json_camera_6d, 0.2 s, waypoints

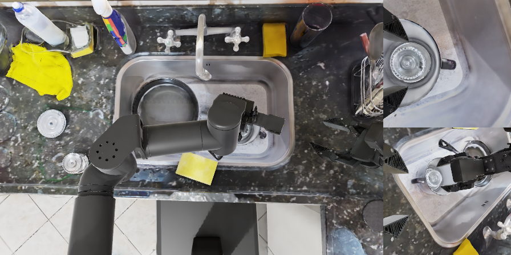R 352 12 721, -49 -25 83, 54 -84 7, 67. L 174 -5 909, 24 19 95, -34 94 -10, 72. Camera 1017, -6 -13 -99
{"right": {"position": [0.352, 0.012, 0.721], "rotation": [-0.680, -0.483, -0.551, 0.542, -0.838, 0.066], "gripper": 0.067}, "left": {"position": [0.174, -0.005, 0.909], "rotation": [0.910, 0.294, -0.292, -0.336, 0.936, -0.102], "gripper": 0.072}}

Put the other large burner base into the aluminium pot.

{"right": {"position": [0.352, 0.012, 0.721], "rotation": [-0.680, -0.484, -0.551, 0.543, -0.837, 0.066], "gripper": 0.068}, "left": {"position": [0.170, -0.014, 0.862], "rotation": [0.895, 0.286, -0.342, -0.338, 0.936, -0.101], "gripper": 0.073}}
